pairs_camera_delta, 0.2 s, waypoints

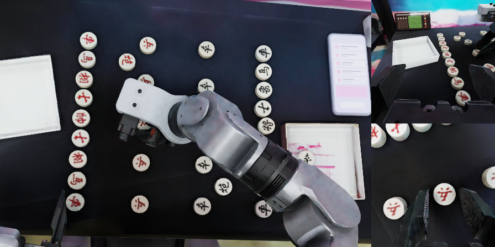R -65 -1 699, -57 2 82, 32 -92 24, 35. L -204 89 584, 12 -87 48, 98 18 8, 82. Camera 701, 11 -20 -97

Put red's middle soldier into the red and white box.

R: position x=+2 y=+1 z=+1 rotation rx=-0.4 ry=+0.2 rz=+0.2 grip=+1 | L: position x=+0 y=+0 z=+0
